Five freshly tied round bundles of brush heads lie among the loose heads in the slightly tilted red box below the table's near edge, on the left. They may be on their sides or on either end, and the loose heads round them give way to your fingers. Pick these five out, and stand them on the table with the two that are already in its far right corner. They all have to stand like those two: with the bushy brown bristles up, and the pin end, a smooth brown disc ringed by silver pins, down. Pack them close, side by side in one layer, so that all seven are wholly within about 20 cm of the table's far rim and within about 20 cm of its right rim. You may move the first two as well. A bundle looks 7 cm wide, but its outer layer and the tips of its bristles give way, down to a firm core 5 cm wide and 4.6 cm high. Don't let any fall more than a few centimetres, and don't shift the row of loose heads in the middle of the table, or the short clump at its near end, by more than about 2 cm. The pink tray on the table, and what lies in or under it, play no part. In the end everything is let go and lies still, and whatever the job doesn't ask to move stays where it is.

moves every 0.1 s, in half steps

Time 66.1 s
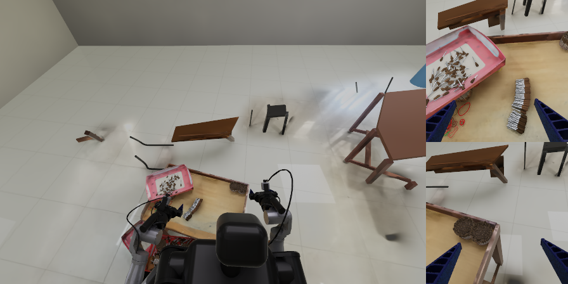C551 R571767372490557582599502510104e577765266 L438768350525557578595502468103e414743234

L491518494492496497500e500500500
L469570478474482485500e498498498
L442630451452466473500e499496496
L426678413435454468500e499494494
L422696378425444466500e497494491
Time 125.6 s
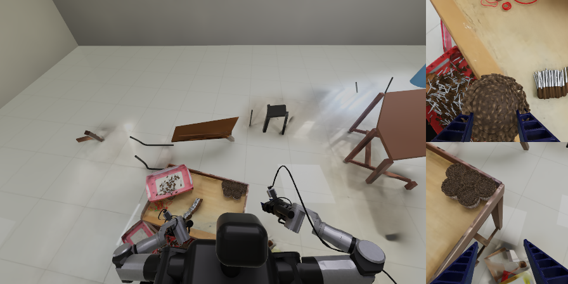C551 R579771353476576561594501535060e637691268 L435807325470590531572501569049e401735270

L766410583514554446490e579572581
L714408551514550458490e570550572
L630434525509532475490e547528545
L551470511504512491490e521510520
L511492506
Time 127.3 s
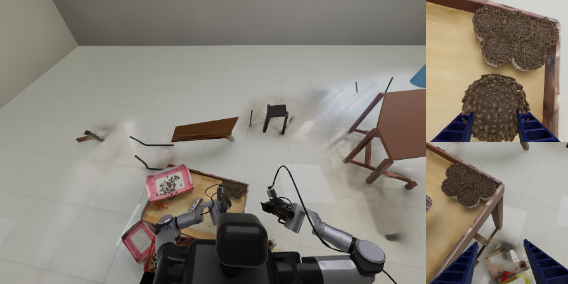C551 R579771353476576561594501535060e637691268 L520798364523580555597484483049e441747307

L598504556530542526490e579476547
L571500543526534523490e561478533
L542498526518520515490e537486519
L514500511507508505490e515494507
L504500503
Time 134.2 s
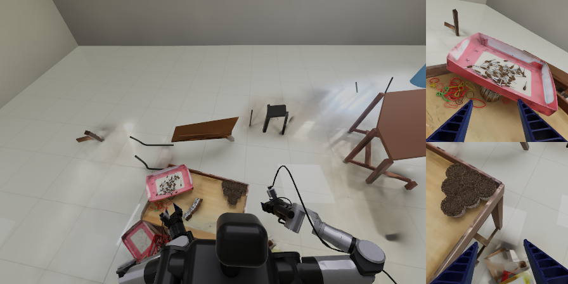C551 R579771353476576561594501535060e637691268 L425788345456529585580469552060e405740254

L445656301432542540500e438392438
L441634286431538532500e452394453
L447594310443530524500e467412470
L464552372463518514500e482444485
L483518446485506505500e493476495
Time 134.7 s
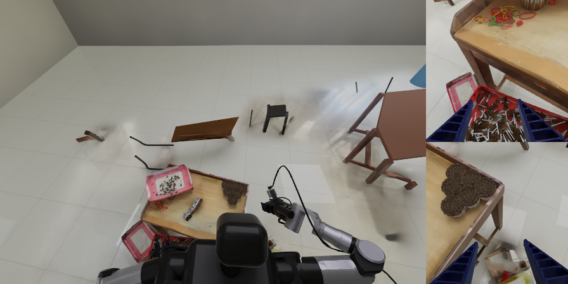C551 R579771353476576561594501535060e637691268 L413812303468558575594509533060e395720245

L498502489
hold
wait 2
L501512496498496498500e504510501
L513544486495486493500e515538497
L533584477490474486500e535576498
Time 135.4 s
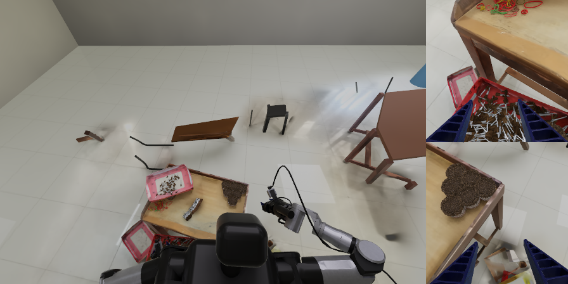C551 R579771353476576561594501535060e637691268 L415819300465562570592507540060e398725245

L564612471485468481500e554604506
L599622471480468478500e570614519
L629616474478472476500e582612529
L639596483480480478500e583596535
L622570488483488483500e573572536
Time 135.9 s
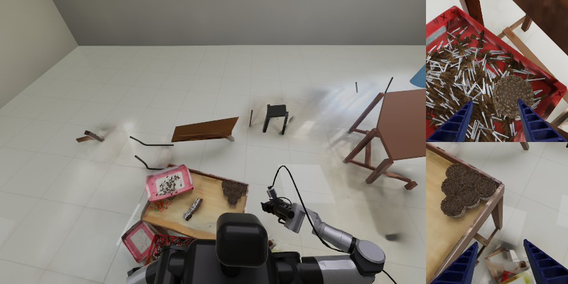C551 R579771353476576561594501535060e637691268 L444847292464580548580499561060e415750249

L578538496490494490500e546540525
L529514499e518514511
L502504500
hold
hold
hold
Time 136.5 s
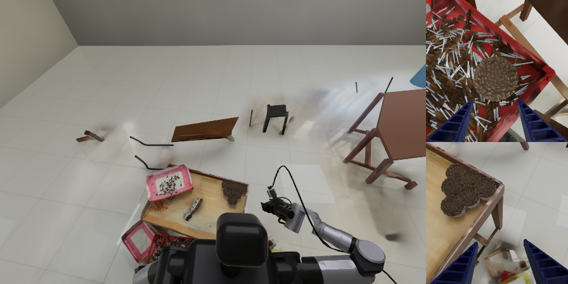C551 R579771353476576561594501535060e637691268 L451850292466583545579499562060e420754252

L492512511502500498517
L486522520502500498517
L482530523500500500510
L484532523
L486528520
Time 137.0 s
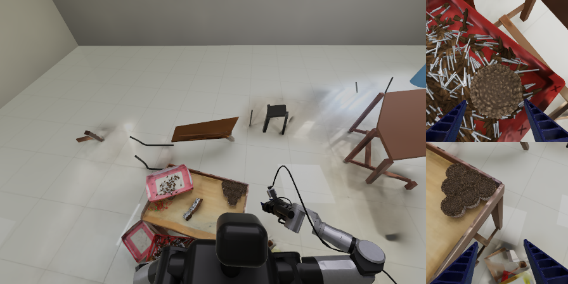C551 R579771353476576561594501535060e637691268 L448856295467583545579498562077e420755255

L489522514
L494518513
L496514511
L496512509
L497510508
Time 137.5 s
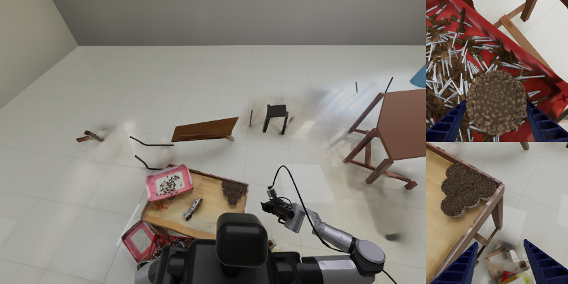C551 R579771353476576561594501535060e637691268 L446860298466583545579498562077e422756256

L497508508
L497508508
L497508506
L499508506
L499504504
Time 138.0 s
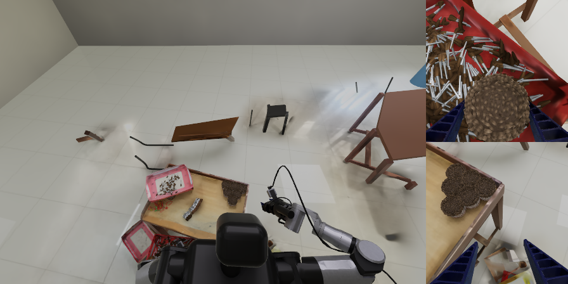C551 R579771353476576561594501535060e637691268 L445862299466583545579498562077e422756257

L501502504
hold
hold
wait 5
L500500500500500500460
L500500500500500500460
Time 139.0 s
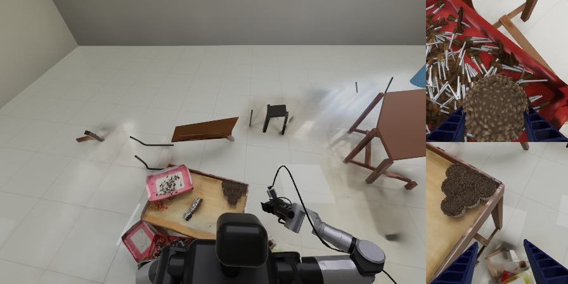C551 R579771353476576561594501535060e637691268 L445863299467583545578498562064e422756257

L500500500500500500460
L500500500500500500460
L500500500500500500460
L500500500500500500460
L503474492
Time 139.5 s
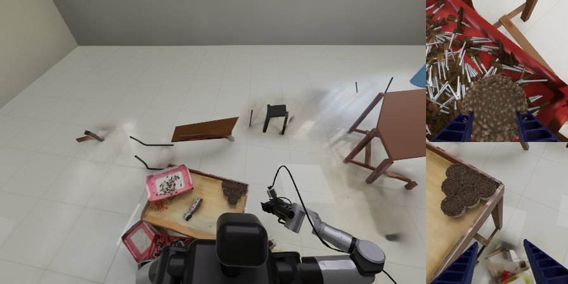C551 R579771353476576561594501535060e637691268 L445862299466583545578498562049e422756257

L508446487
L511434484500504500490
L515434484498508500490
L508462489
L505488495
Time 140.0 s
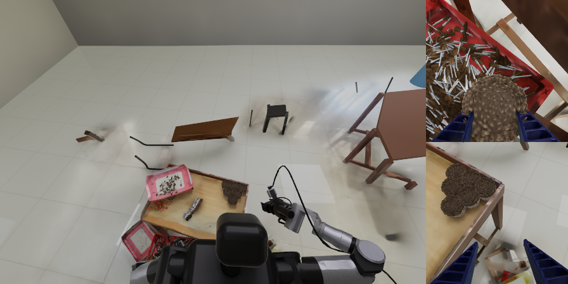C551 R579771353476576561594501535060e637691268 L447849297468583546580498559049e416752255

L499500496
L499500496
L499500496
L499500496
L501500496
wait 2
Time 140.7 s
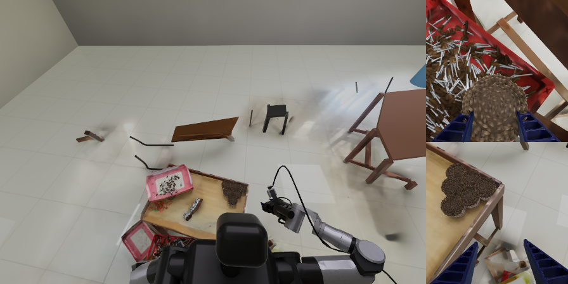C551 R579771353476576561594501535060e637691268 L447849297468583546581499559049e416752255

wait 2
L498498500e498498500
L494498501496498501490e498498502
L486496501489496504490e495496503
L481492507485496503490e493494505
L478488508481498503490e488492508
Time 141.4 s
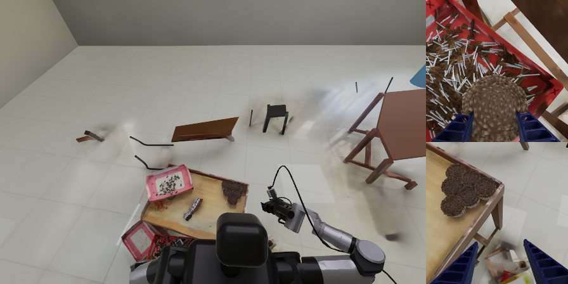C551 R579771353476576561594501535060e637691268 L445849296466586539580505560049e416751256

L481482507477498502490e488492510
L486476508476500500490e488492510
L494470511474504495490e486490512
L502464511471508491490e486488512
L512458512472512487490e485488514
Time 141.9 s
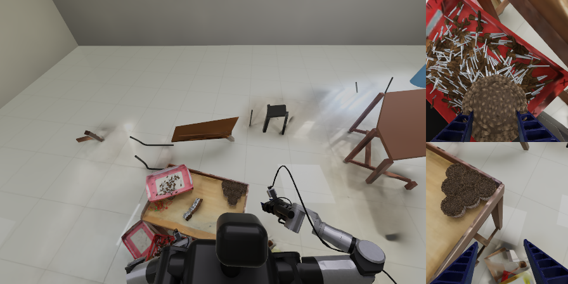C551 R579771353476576561594501535060e637691268 L443843295468594516582519554049e412749258

L520450514473516483490e483486513
L528442515475522479490e483484513
L531434518480528474490e482482511
L536430515483530472490e482482511
L535428510487532473490e486484512
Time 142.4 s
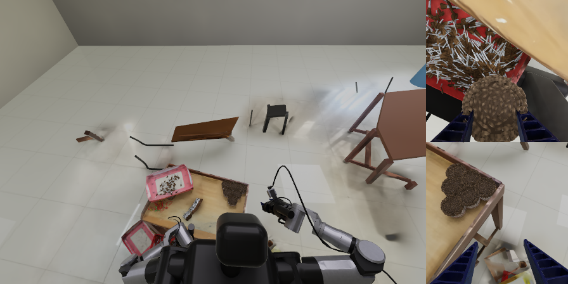C551 R579771353476576561594501535060e637691268 L451827296492600496596509526049e408745261

L535428510489536474490e486486510
L531428508492536476490e488486510
L528434505496532477490e488486508
L522442502498530479490e489486506
L516452501499524486490e491490504
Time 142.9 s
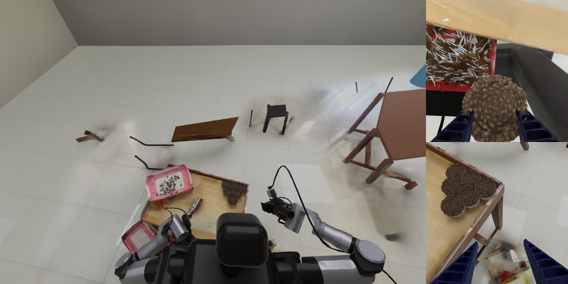C551 R579771353476576561594501535060e637691268 L458811295509599488600490498049e405741263

L512464500500518490490e495494505
L508478503501512492490e495494503
L501492504e498496500
L499498504
hold
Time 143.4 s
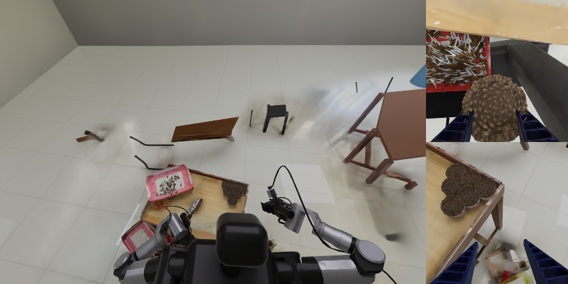C551 R579771353476576561594501535060e637691268 L460807295513598487598485489049e404740263

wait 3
L507502507502502498490e501502506
L525506529505506493490e506506521
L550514558513512486490e511510541
L574516585518518479490e518510560
L591516602523524476490e523508577
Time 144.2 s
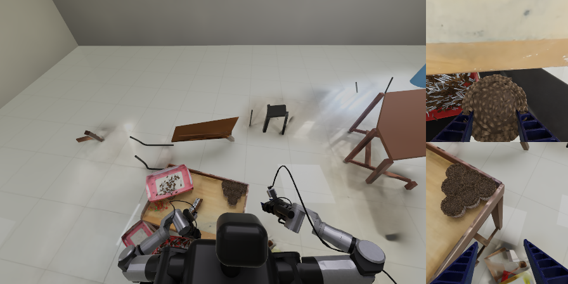C551 R579771353476576561594501535060e637691268 L472809309525597496594475476049e407742273

L603512618529528477490e528504590
L609506629533532477490e535498598
L609498640538534480490e540488603
L605490641542534483490e542476603
L597482639545534488490e545466598
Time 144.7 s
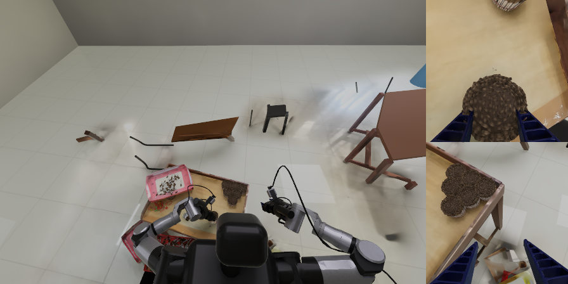C551 R579771353476576561594501535060e637691268 L498809339544589514578471444049e415740295

L585474637544532492490e548460592
L574468629543530496490e546456582
L560464617541526499490e542456569
L546464596536522501490e537460553
L531468575528516501490e528466538
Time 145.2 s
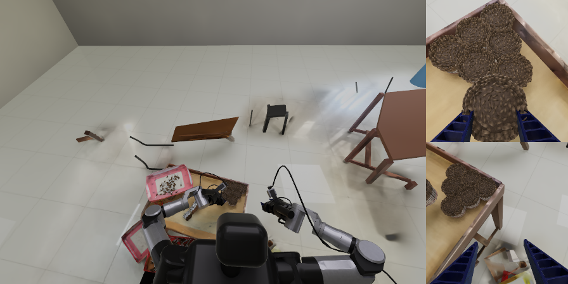C551 R579771353476576561594501535060e637691268 L517800371554577534557495418049e426729314

L516480546518510503490e516478523
L507492519508504501490e508492510
L501500504
hold
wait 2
L498532502496496499490
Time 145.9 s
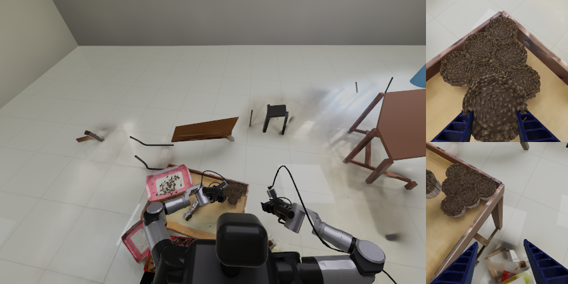C551 R579771353476576561594501535060e637691268 L518798375555575536555500416049e427727316

L496556501494492497490
L494550499496494499490
L496540499
L500534502
L496538497
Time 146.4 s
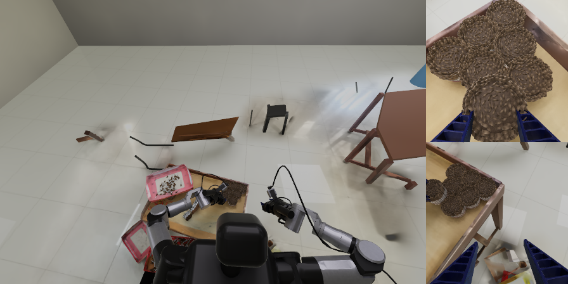C551 R579771353476576561594501535060e637691268 L518809375555575536558498418049e430732314

L498530500
L500524500
L500518500
L500516500
L498514500
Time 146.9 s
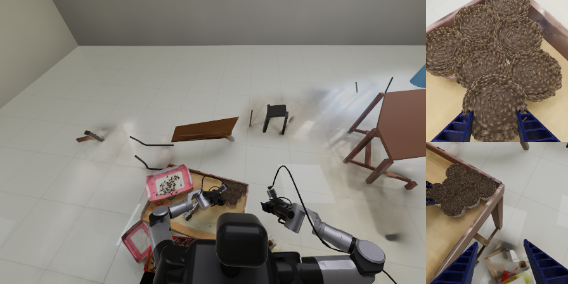C551 R579771353476576561594501535060e637691268 L518815376555575537558498418049e432735314

L498512500
L500510500
L502510498
L500510500
L500506500
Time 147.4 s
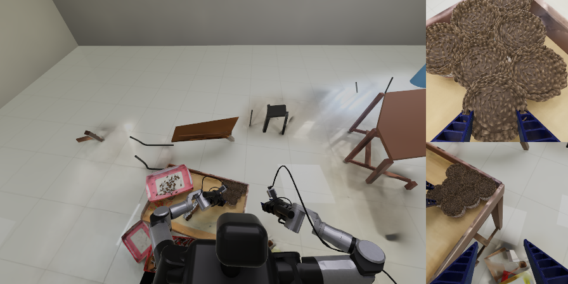C551 R579771353476576561594501535060e637691268 L518817376554575537558498418049e433736314

L500502500
L500502498
hold
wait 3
L500500500498500500514
L500500500498500500512
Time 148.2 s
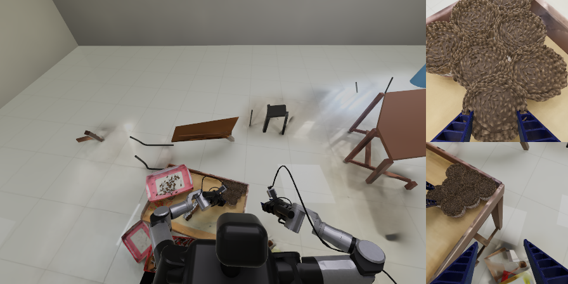C551 R579771353476576561594501535060e637691268 L518817375555575536558497418050e433736314

L500500500500500500510
hold
L500458500
L498420498
L489398496
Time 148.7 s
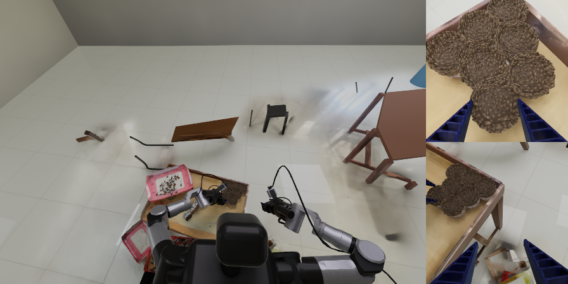C551 R579771353476576561594501535060e637691268 L517808375554576536558497419060e429731314

L479404484
L464412475
L459416468
L455420466
L455422466
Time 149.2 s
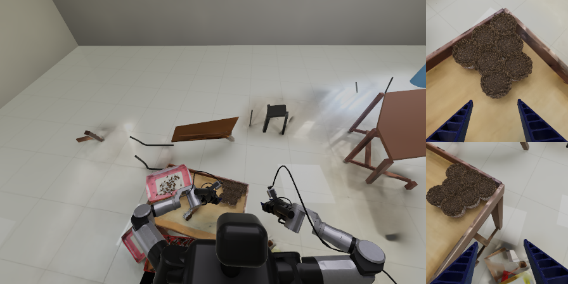C551 R579771353476576561594501535060e637691268 L507788369555576536558497419060e415720311

L453422465
L451422465
L473452481
L495484495
hold
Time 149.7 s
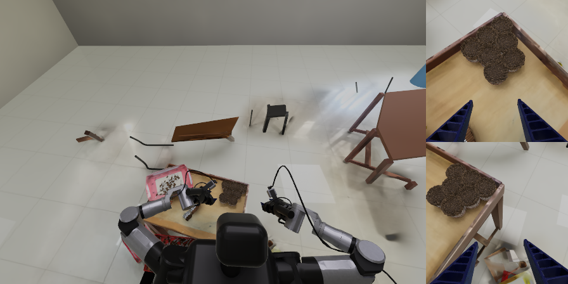C551 R579771353476576561594501535060e637691268 L499775363555575536558497419060e406710306

hold
hold
hold
hold
hold
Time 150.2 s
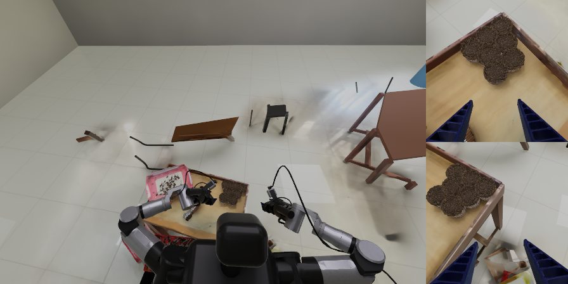C551 R579771353476576561594501535060e637691268 L499775363555576536558497419060e406710306

hold
hold
hold
hold
hold
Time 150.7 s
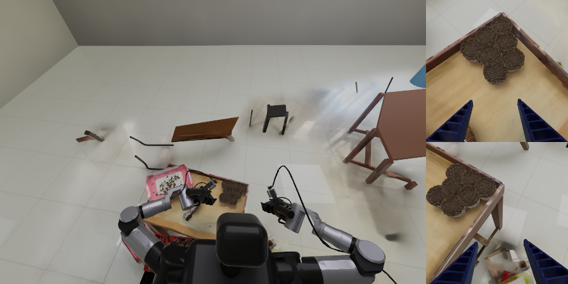C551 R579771353476576561594501535060e637691268 L499775363555576536558497419060e406709306

done
